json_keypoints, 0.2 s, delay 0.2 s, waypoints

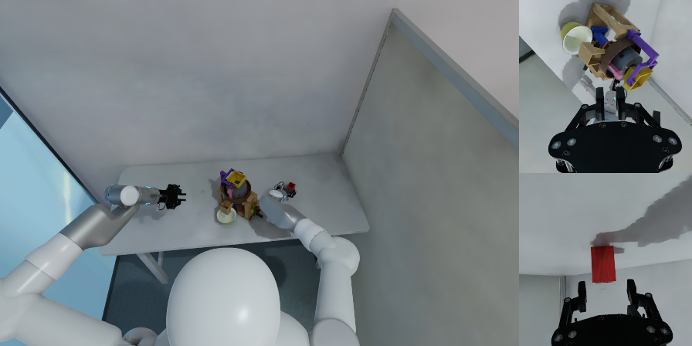R 703 -223 66, 68 -36 -64, 47 88 1, 49. L 518 215 289, 46 -46 -76, 84 -6 54, 13. Camera -57 -51 1142, 63 -3 -78, -3 -100 1
{"right": {"points": [621.0, -180.8, 142.6, 686.4, -253.7, 65.3, 718.8, -193.2, 66.1]}, "left": {"points": [463.0, 269.5, 379.9, 532.0, 213.6, 297.5, 504.7, 215.5, 279.8]}}

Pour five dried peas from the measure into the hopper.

{"right": {"points": [630.6, -188.4, 136.5, 695.8, -261.3, 59.0, 728.3, -201.0, 59.9]}, "left": {"points": [462.8, 269.5, 379.5, 531.5, 213.6, 297.0, 505.0, 215.4, 279.8]}}
